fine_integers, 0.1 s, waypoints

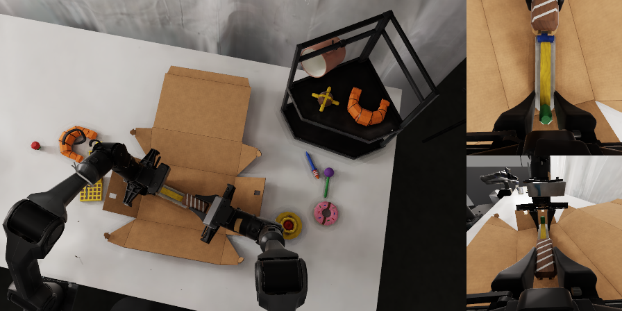R 312 -24 57, 22 91 -35, 97 -23 0, 33. L 340 109 20, -8 -35 -93, -97 22 0, 34. Camera 122 -165 1272, 27 6 -96, 21 -98 0
31173,-2369,5706,-16640,-13154,-11631,3253,34028,10904,2003,17667,-22201,3272,3382

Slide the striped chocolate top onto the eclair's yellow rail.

30967,-2323,5677,-16558,-13197,-11691,0,34027,10918,2008,17715,-22204,3293,0
